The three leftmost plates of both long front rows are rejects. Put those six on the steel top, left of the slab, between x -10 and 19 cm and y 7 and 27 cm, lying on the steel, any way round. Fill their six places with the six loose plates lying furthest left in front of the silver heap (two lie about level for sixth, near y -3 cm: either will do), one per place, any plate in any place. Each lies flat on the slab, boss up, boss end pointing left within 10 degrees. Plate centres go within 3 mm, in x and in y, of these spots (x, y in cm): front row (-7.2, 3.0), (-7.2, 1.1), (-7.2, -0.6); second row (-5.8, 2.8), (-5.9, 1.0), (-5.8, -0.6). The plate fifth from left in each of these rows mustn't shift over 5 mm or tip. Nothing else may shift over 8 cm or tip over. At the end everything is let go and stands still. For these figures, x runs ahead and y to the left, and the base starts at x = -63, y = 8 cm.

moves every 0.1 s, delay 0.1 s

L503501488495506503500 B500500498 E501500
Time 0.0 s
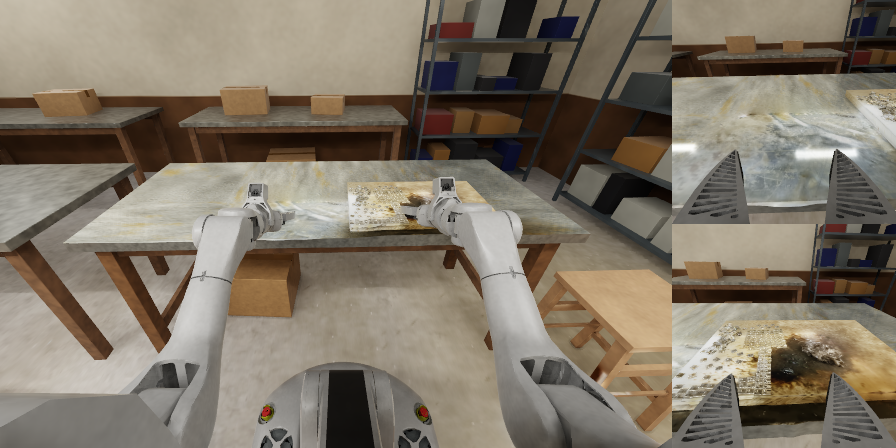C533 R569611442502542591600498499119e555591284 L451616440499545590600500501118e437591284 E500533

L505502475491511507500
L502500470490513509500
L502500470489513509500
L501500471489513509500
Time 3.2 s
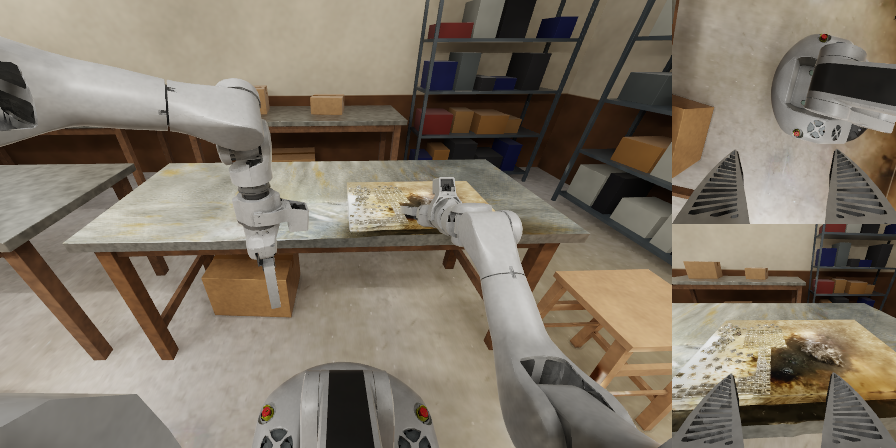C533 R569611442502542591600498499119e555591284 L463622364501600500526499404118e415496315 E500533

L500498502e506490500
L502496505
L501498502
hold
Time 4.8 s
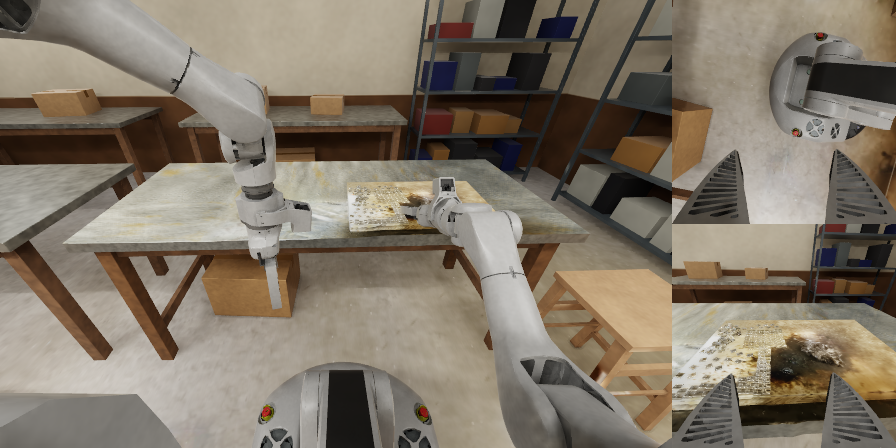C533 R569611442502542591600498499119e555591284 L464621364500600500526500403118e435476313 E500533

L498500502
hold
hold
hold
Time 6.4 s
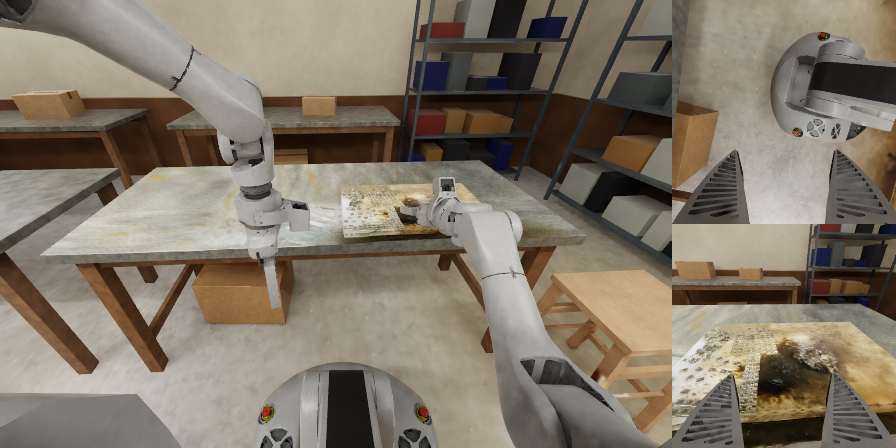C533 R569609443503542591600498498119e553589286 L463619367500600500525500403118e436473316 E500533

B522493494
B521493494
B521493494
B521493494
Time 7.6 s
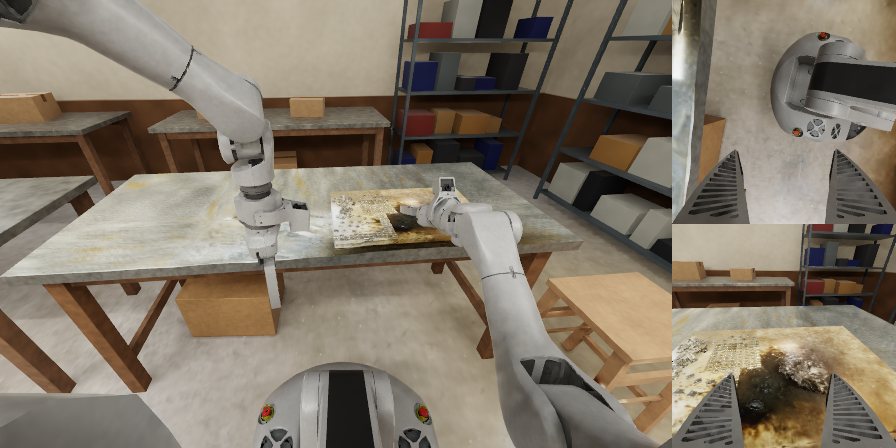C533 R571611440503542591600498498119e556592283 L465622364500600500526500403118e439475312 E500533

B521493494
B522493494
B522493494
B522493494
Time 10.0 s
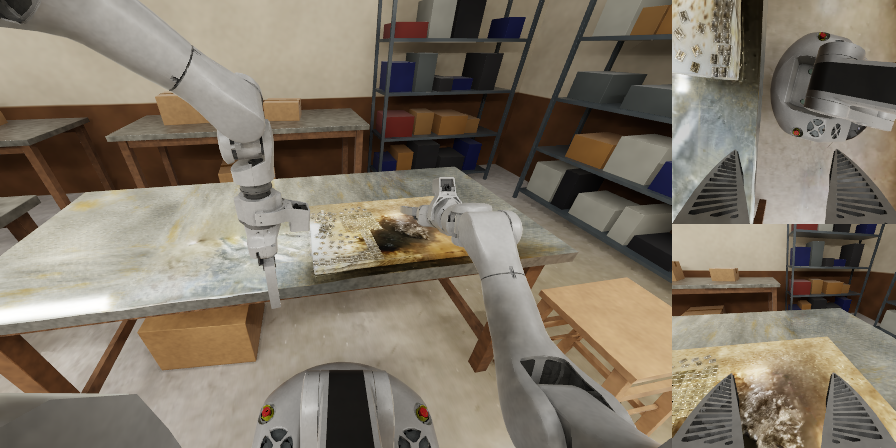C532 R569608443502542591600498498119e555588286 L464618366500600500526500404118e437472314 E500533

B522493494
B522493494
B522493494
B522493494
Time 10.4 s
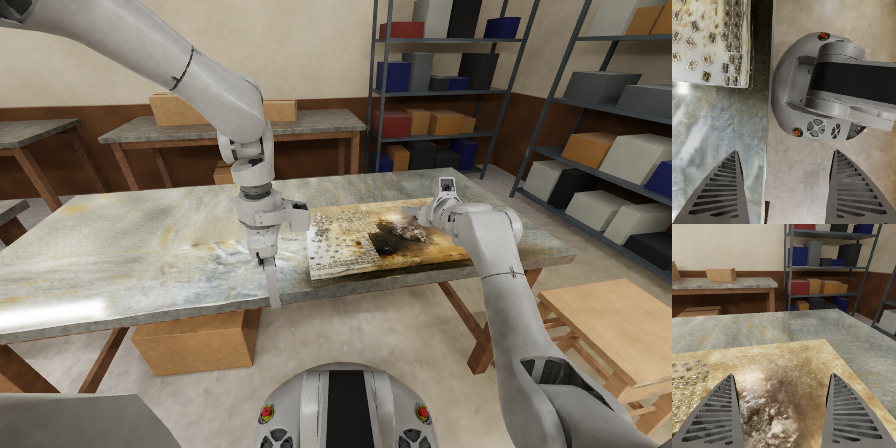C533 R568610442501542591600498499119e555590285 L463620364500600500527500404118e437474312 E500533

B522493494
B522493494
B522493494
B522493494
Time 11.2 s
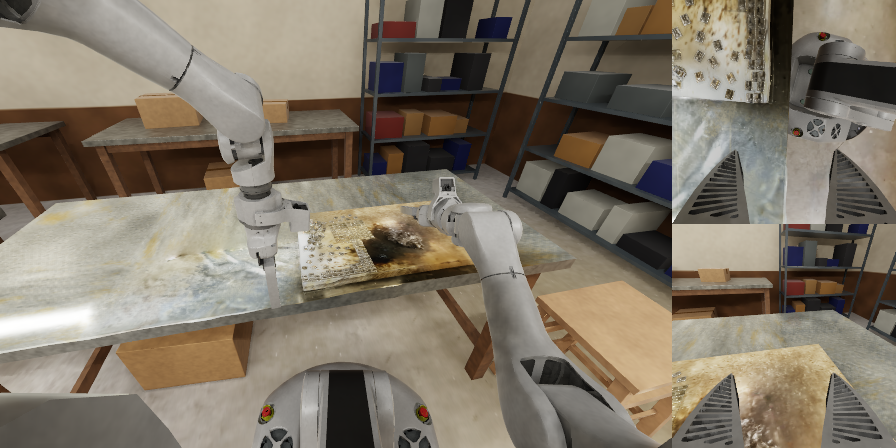C533 R569609444501542591600498500119e557589286 L464619365500600500527500404118e439473313 E500533

B521493494
B521493494
B521493494
B522493494
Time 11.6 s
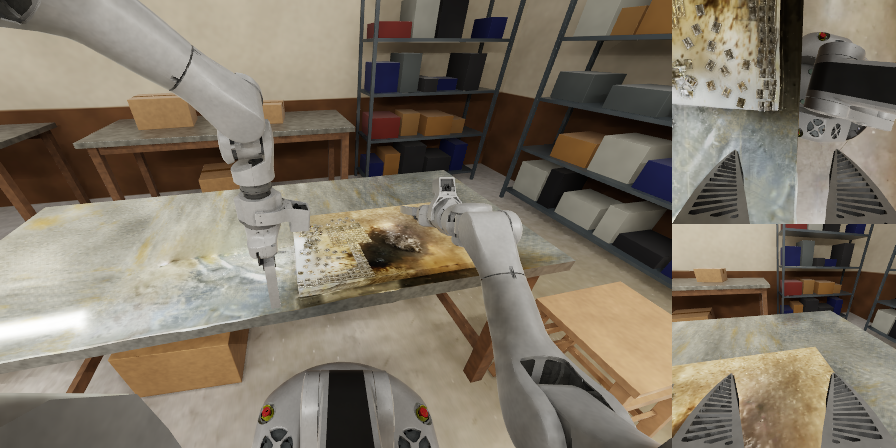C533 R569609441503542591600498498119e554589284 L463619365500600500526500403118e437473314 E500533

B522493494
B522493494
B522494494
B522494494
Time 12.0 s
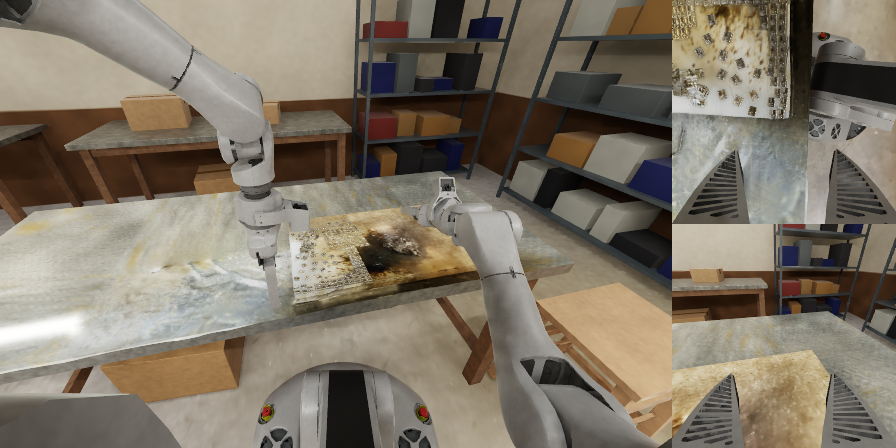C533 R568610443502542591600498499119e554590286 L463620366500600500527500404118e436473314 E500533

B522494494
B522493494
B522493494
B522493494
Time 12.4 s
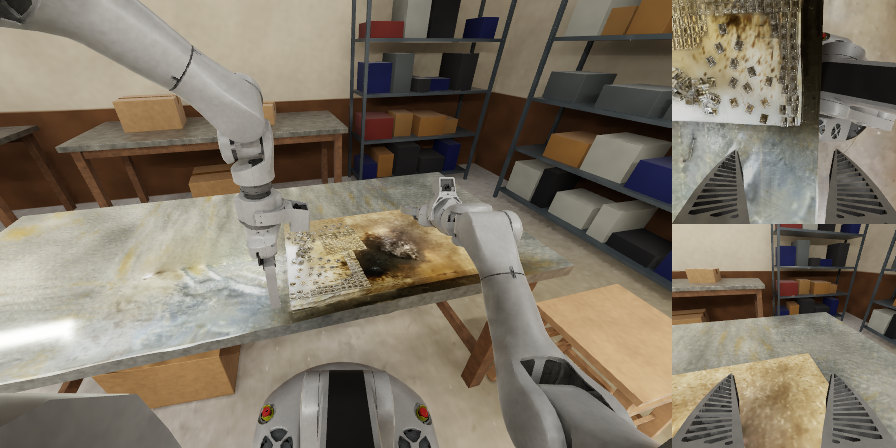C533 R569610444502542591600498499119e555590287 L464620366500600500527500404118e438474315 E500533

B522493494
B522493494
B522494493
B517495495
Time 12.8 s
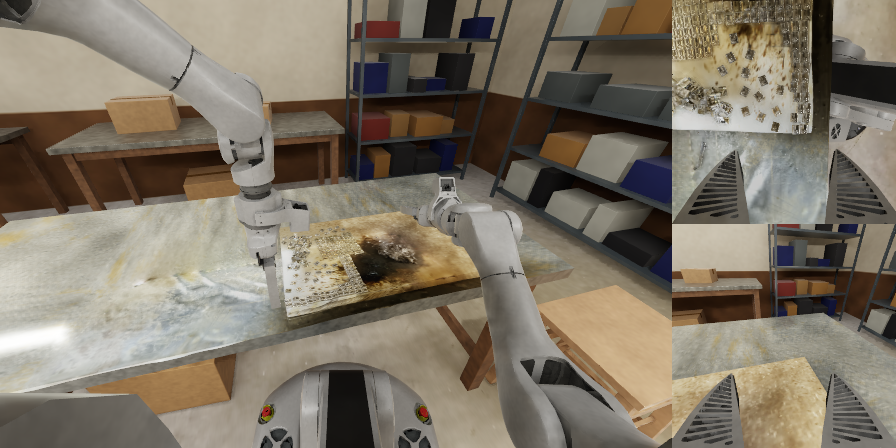C533 R567611445502542591600498499119e554591287 L462621367500600500527500404118e436474315 E500533

B512496497
B508497499
B505498499
hold
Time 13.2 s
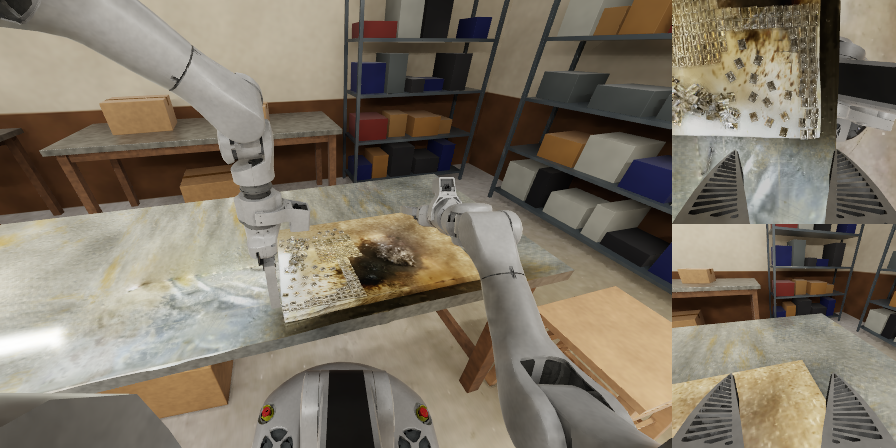C533 R572610446502542591600498499119e558591289 L467620369500600500526500404118e441474317 E500533

hold
hold
hold
L504504492500501499460
L507508486500501499460
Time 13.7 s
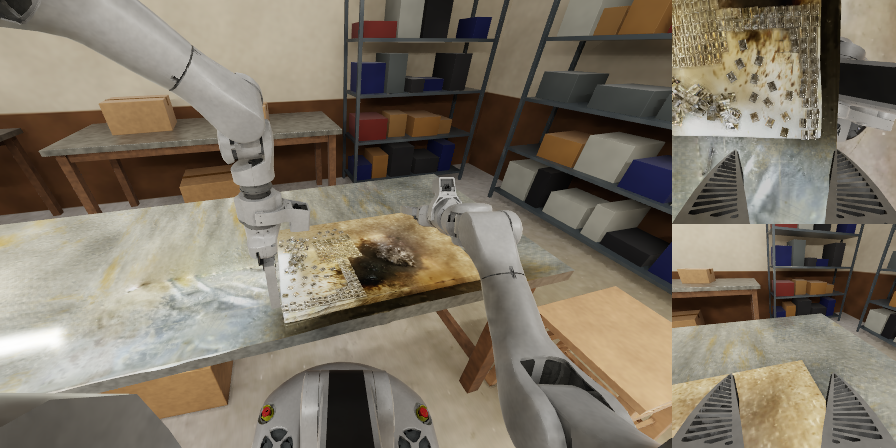C533 R572610446502542591600498499119e558591289 L467621369500600501526501403098e440474317 E500533

L508509485499501499460
L507508488499500500460
L505509489499500500466
L503509490499501500491
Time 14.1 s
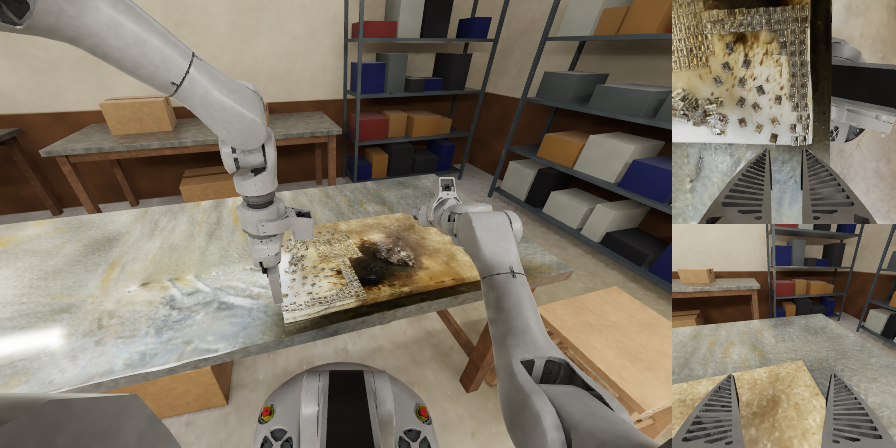C533 R572610446502542591600498499119e558591289 L470624365501600501526500403029e440475318 E500533

L503508491
L504507492
L504507492
L504506492
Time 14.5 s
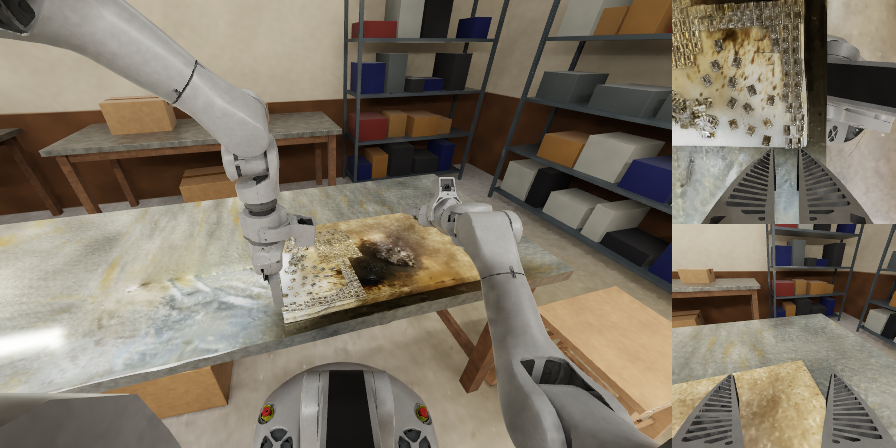C533 R572610446502542591600498499119e558591289 L470626363501600500525500403030e440475318 E500533

L504506492
L502505494
L501503495
L501502496
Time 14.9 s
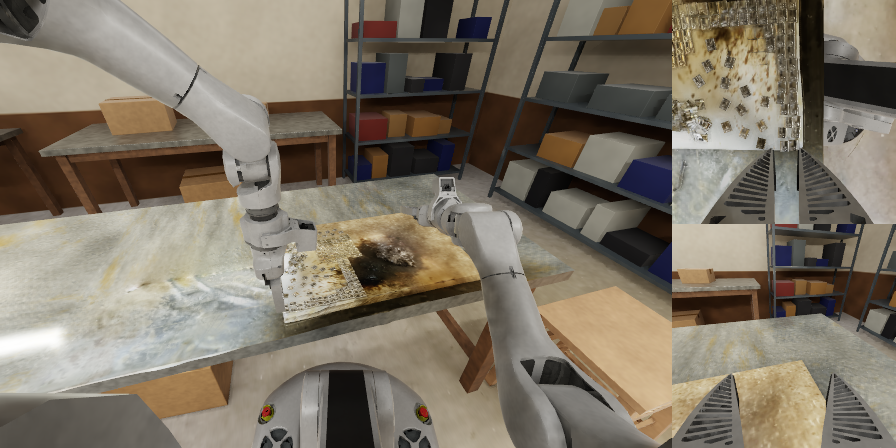C533 R572610446502542591600498499119e558591289 L471627361501600500525500403030e440476319 E500533

L501501497
L501501497
L501501497
L501501497
L501501498
hold
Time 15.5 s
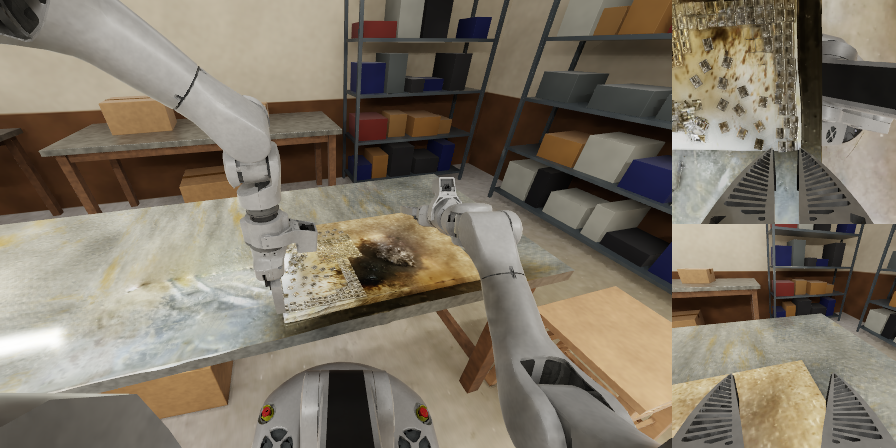C533 R572610446502542591600498499119e558591289 L471627361501600500525500403030e440476319 E500533

hold
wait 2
L499503500
L499505500
L499505501
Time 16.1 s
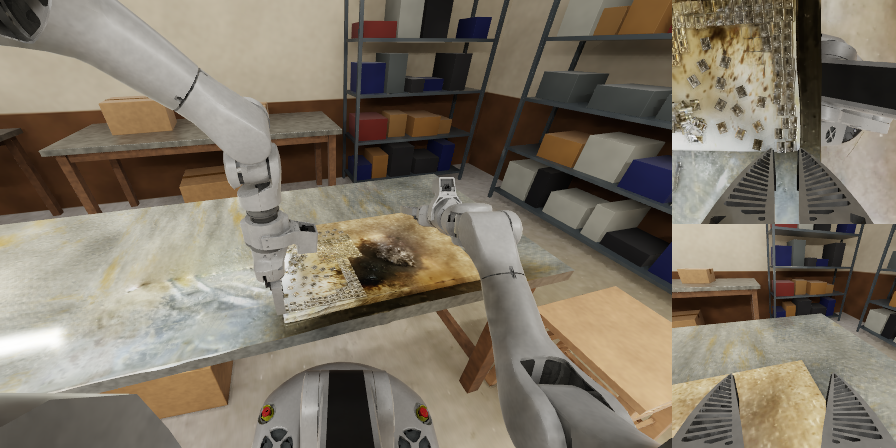C533 R572610446502542591600498499119e558590289 L471628360501600499525499403030e440477319 E500533

L500504501
L500503502
L500502503
L500500503
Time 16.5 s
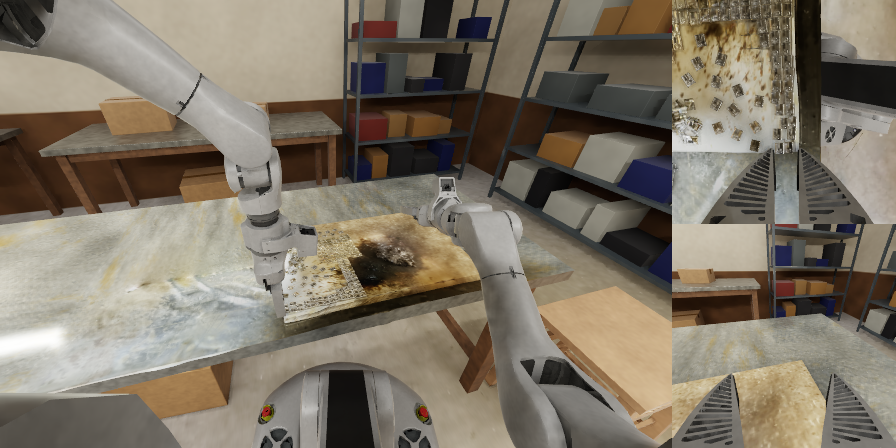C533 R572610446502542591600498499119e558590289 L471630360501600499525499403030e440478319 E500533

L500500503
L500500503
L500500503
L500500503
L500500503
L500500503
L500500501500500500487
L500500500500500500487
L500500500500500500493
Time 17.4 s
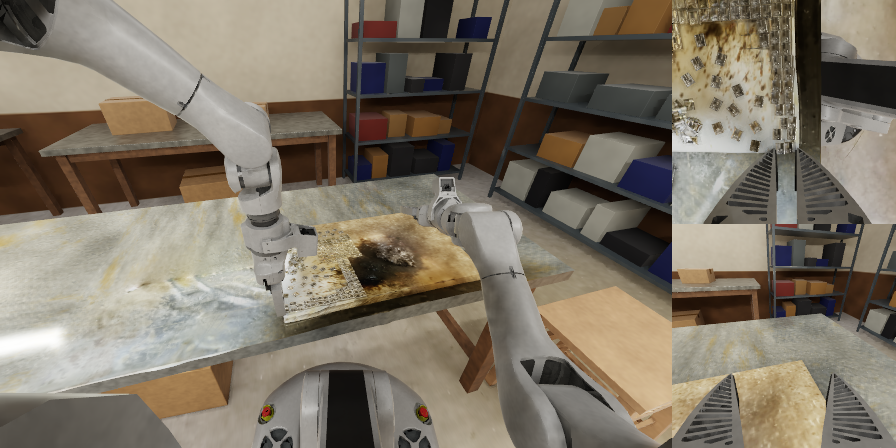C533 R572610446502542591600498499119e558590289 L471630360501600499525499403018e440478319 E500533

hold
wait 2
L500495500
L500490500
L485492496501499500500
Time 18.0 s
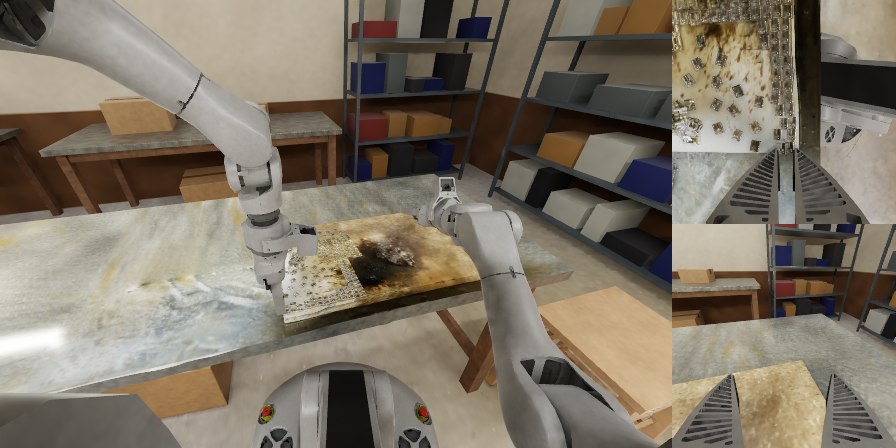C533 R572610446502542591600498499119e558590289 L471628360501600499525499403018e439477319 E500533

L473497493501498500500
L478499496
L487504499
L489510500
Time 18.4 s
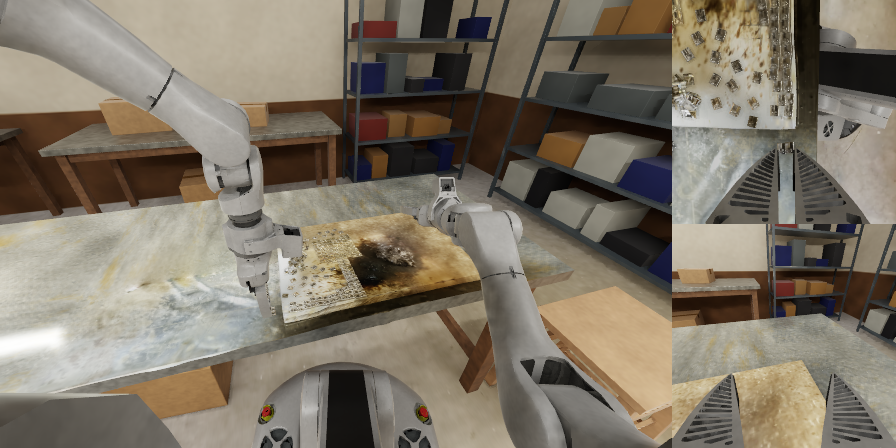C533 R572610446502542591600498499119e558590289 L463629357501600499527499404018e434476317 E500533

L490511499
L492510498
L494508498
L496507499
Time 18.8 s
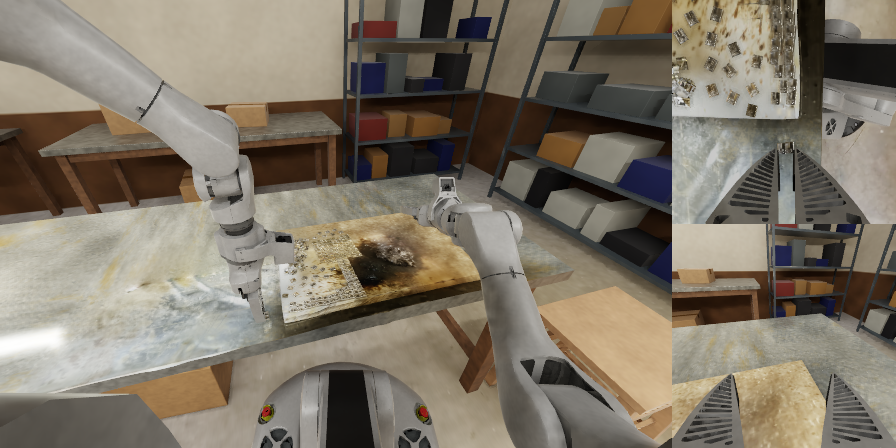C533 R572610446502542591600498499119e558590289 L459632356501600500527499404018e432477317 E500533

L496507500
L496507500
L497506500
L497506501
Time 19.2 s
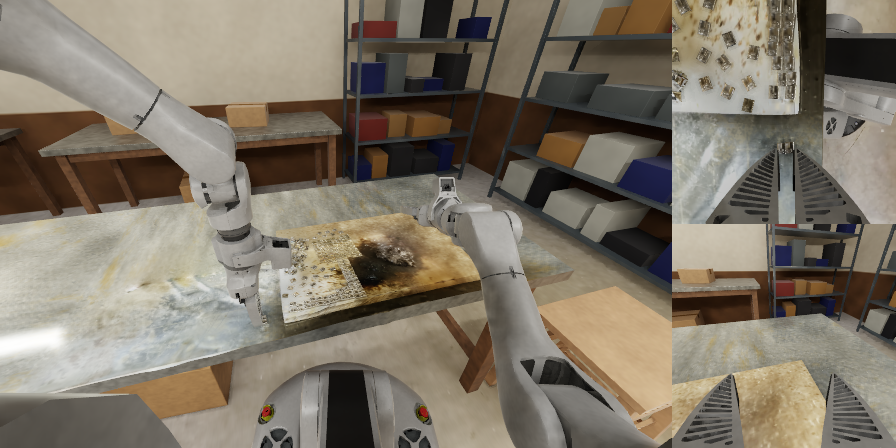C533 R572610446502542591600498499119e558590289 L458635356501600500527499404018e431479318 E500533

L497505501
L498503501
L499501502
L500500502
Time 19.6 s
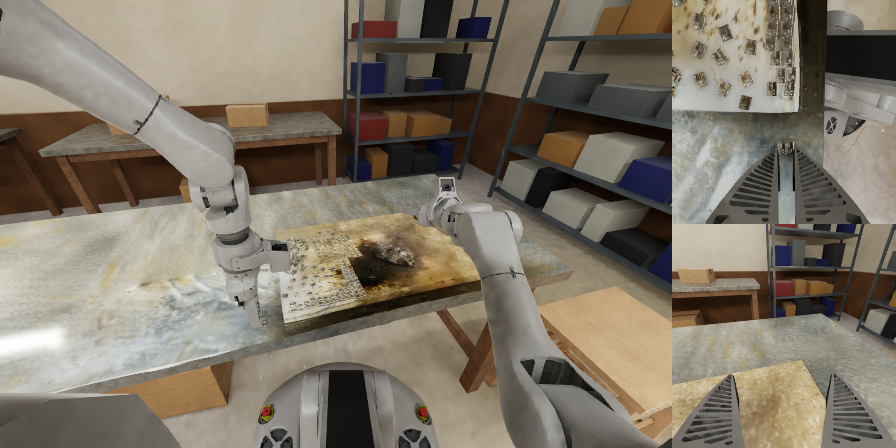C533 R572610446502542591600498499119e558590289 L457636356501600500527499404018e430480318 E500533

L500500502
L500500502
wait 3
L500500500500500500520
L500500500500500500520
L500500500500500500512
hold
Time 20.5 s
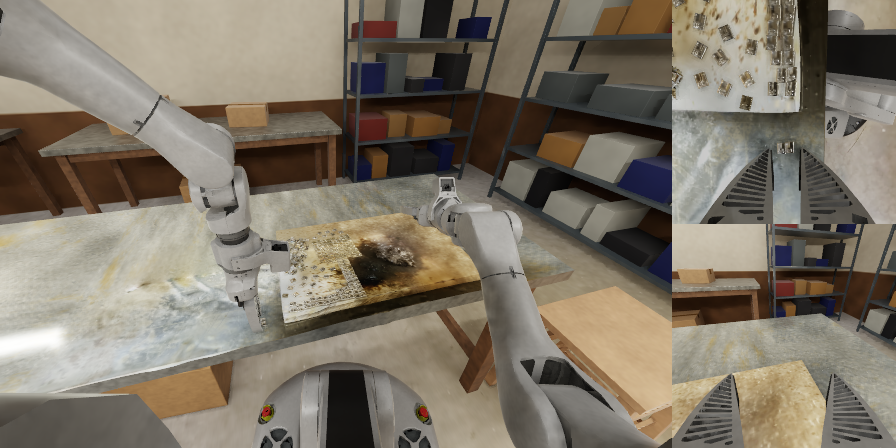C533 R572610446502542591600498499119e558590289 L457636356501600500527499404036e430479318 E500533

L501493500
L501486500
L510476502500503501500
L518471504500506501500
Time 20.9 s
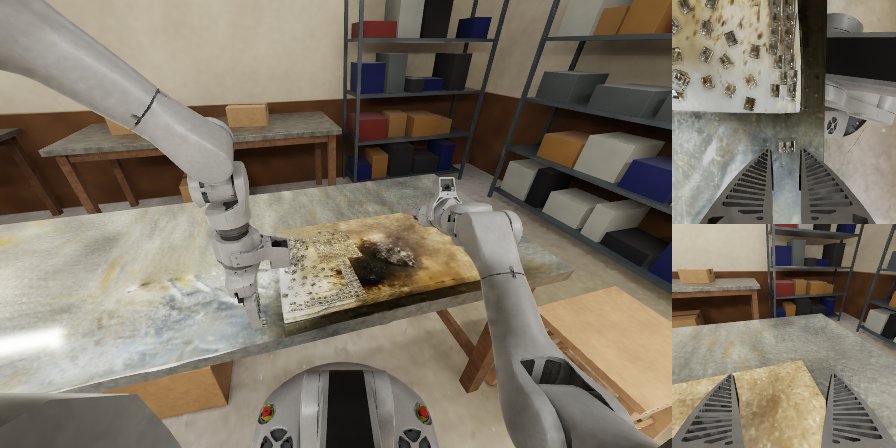C533 R572610446502542591600498499119e558590289 L459631357501600500525500403036e432477317 E500533

L523479506500504500500
L521491507
L519497505
L509500500
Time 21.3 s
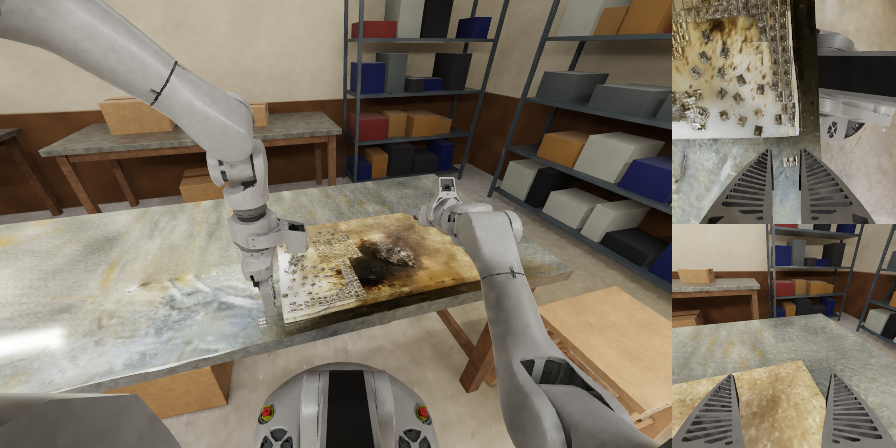C533 R572610446502542591600498499119e558590289 L468626360501600501521501402036e436474316 E500533

L507502500
L509503500
L510503500
L507503500
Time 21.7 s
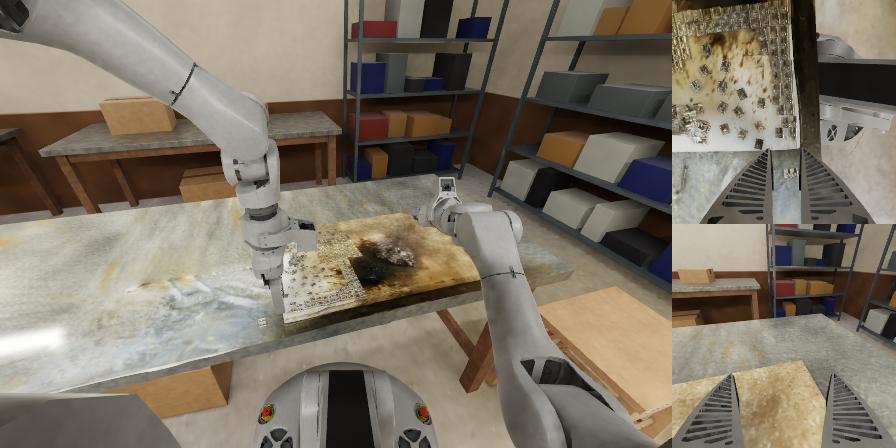C533 R572610446502542591600498499119e558590289 L472626361501600501521500402036e440475318 E500533

L506503500
L505502500
L505502500
L505502499
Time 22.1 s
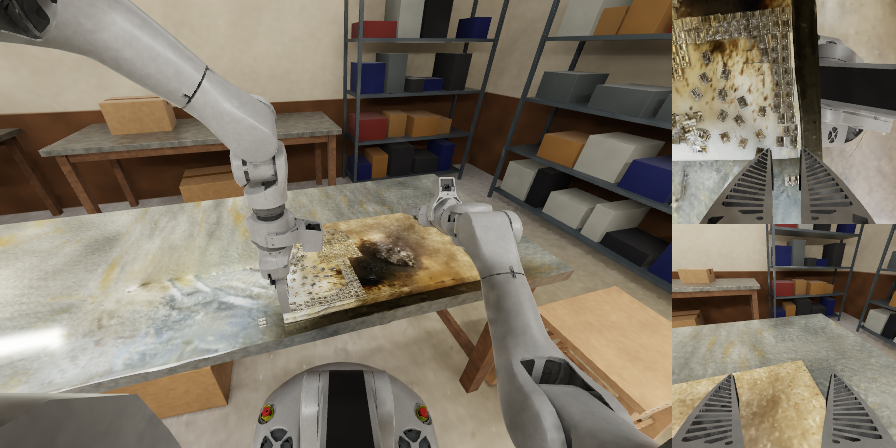C533 R572610446502542591600498499119e558590289 L475627362501600501521500402036e442476319 E500533

L504502499
L502501499
L501500498
L500500497
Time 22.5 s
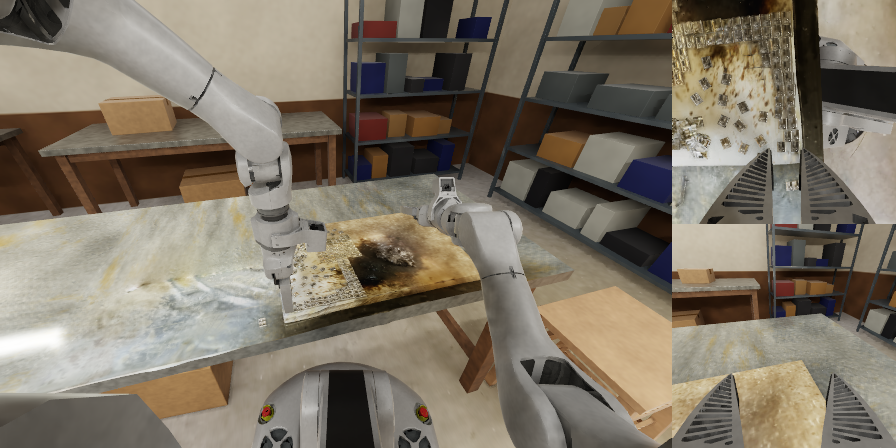C533 R572610446502542591600498499119e558590289 L476628362501600501521500402036e443477320 E500533

L500500497
L500500497
L500500497
hold
hold
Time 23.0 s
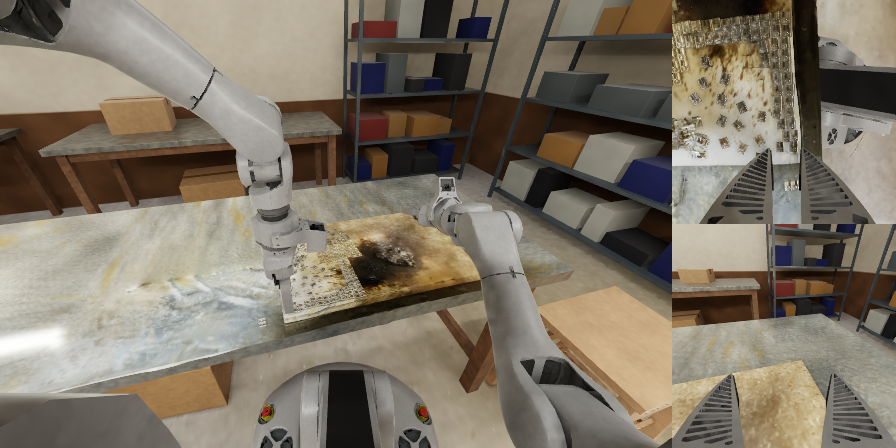C533 R572610446502542591600498499119e558590289 L476628362501600500522500402036e443477320 E500533

hold
L500503499
L499505500
L500505499
L500504501
L500504501
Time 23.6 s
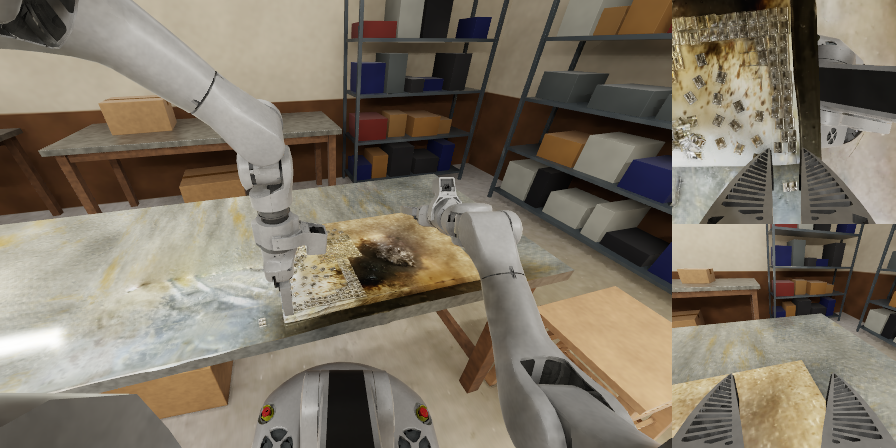C533 R572610446502542591600498499119e558590289 L476629361501600500522500402036e443478320 E500533

L500503501
L500502501
hold
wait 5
L500501501500500500480
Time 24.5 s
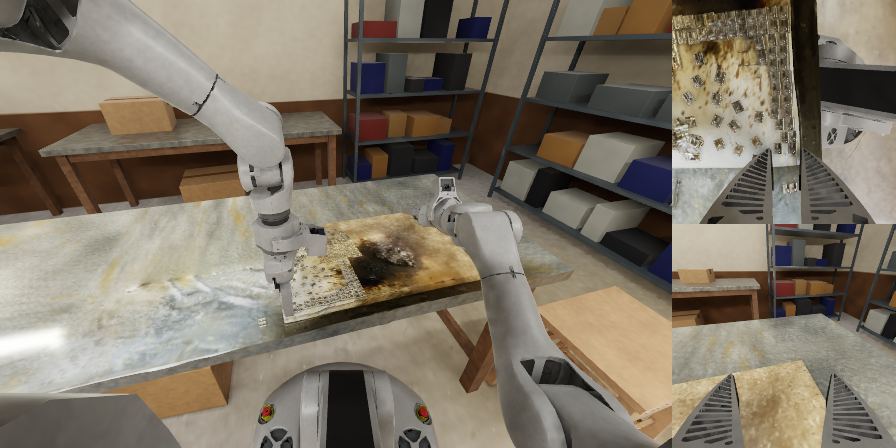C533 R572610446502542591600498499119e558590289 L476630361501600500522500402036e443478320 E500533

L500501500500500500480
L500501499500500500491
hold
hold
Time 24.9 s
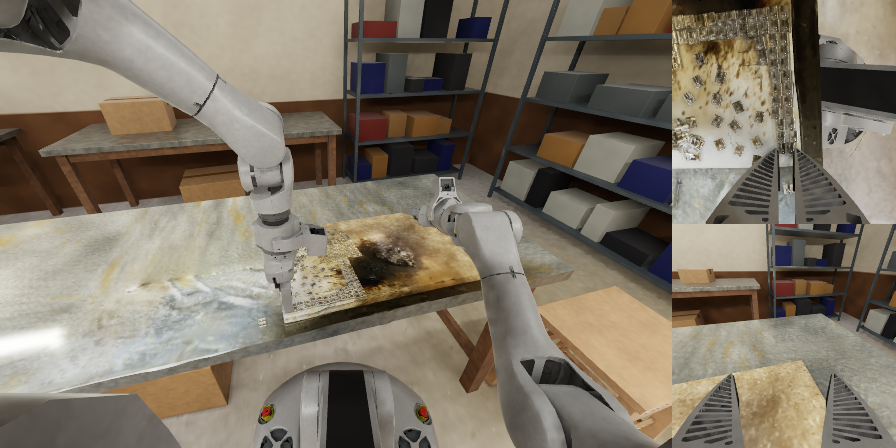C533 R572610446502542591600498499119e558590289 L476630362501600500522500402018e444478320 E500533

hold
L500495499
L500489499
L486488503500498500500
L472491506500497500500
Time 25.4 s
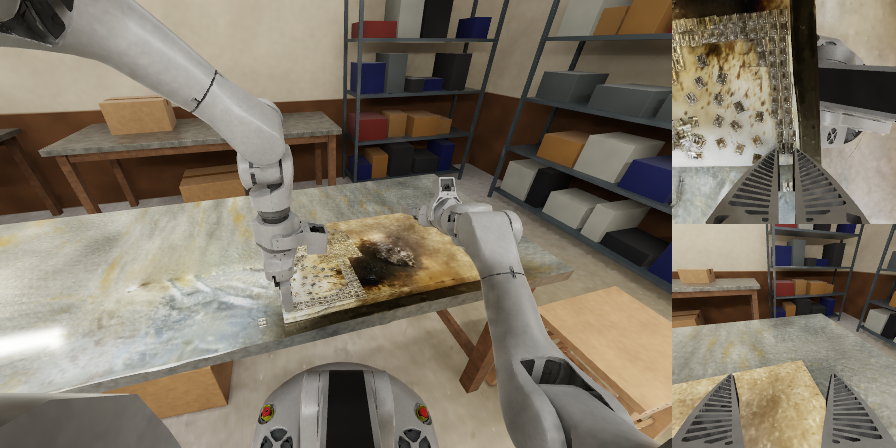C533 R572610446502542591600498499119e558590289 L474627361501600500523500403018e442477320 E500533

L465498509500496500500
L470502508500496500500
L481501507
L488505506
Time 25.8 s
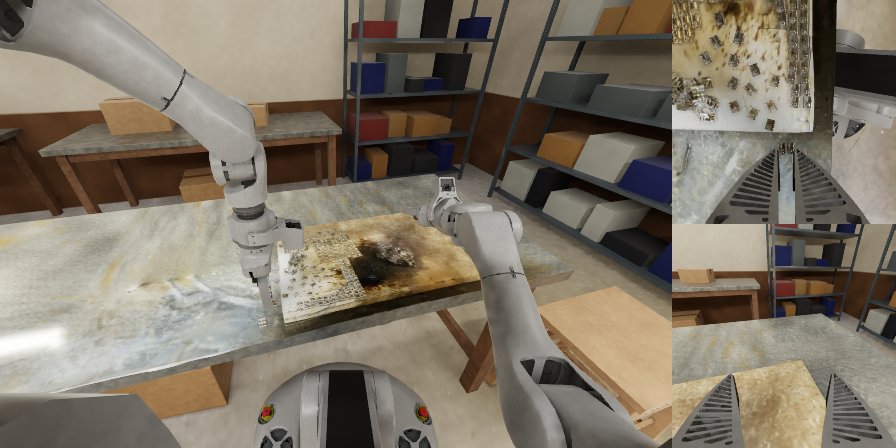C533 R572610446502542591600498499119e558590289 L462628363500600499527499404018e437477318 E500533

L488509505
L487511503
L490509503
L492508502
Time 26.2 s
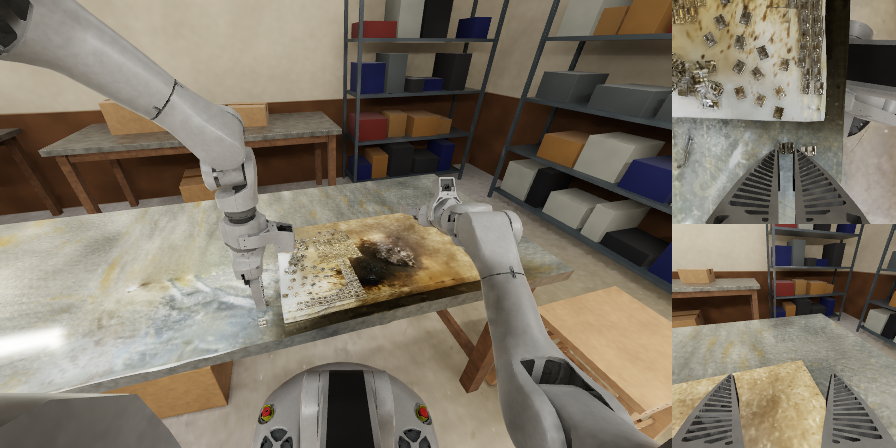C533 R572610446502542591600498499119e558590289 L458632365500600500527500404018e435479319 E500533

L494507501
L496506502
L496506502
L496506502
